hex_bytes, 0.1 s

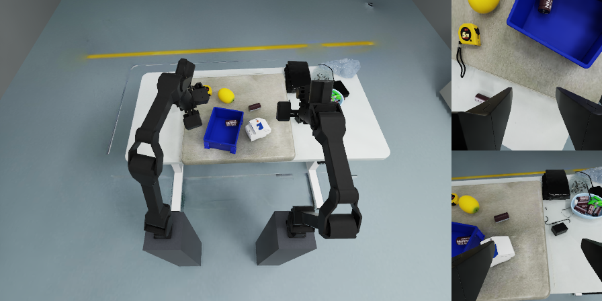R 254 642 548, -1 64 77, 100 1 1, 86. L -139 721 606, 9 93 36, 29 32 -90, 43. Camera 920, -1 86 50, 100 1 0

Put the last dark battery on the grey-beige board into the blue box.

8008008008008008000007757E97668077ED7D57C7
